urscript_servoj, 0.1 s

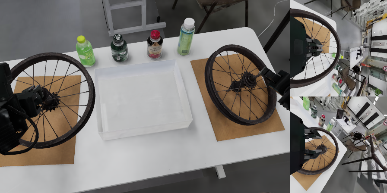R joints 3 -57 5 -111 -108 12 -45, 512 -385 233, 77 -4 -64, -43 -76 -48, 40. L joints -26 68 -38 -110 90 26 33, 538 326 247, 79 -7 -61, -4 -100 7, 9. Camera 142 49 892, 46 -6 -88, -12 -99 0
servoj([0.0527, -0.9985, 0.0958, -1.9415, -1.8841, 0.2173, -0.7840]) # right
rq_move(158) # right
servoj([-0.4522, 1.1902, -0.6553, -1.9259, 1.5698, 0.4461, 0.5697]) # left
rq_move(233) # left

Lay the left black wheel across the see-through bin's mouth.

servoj([0.0076, -0.9949, 0.1306, -1.9542, -1.8885, 0.2414, -0.8353]) # right
rq_move(160) # right
servoj([-0.5300, 1.1280, -0.6766, -1.9598, 1.5840, 0.5616, 0.6353]) # left
rq_move(255) # left
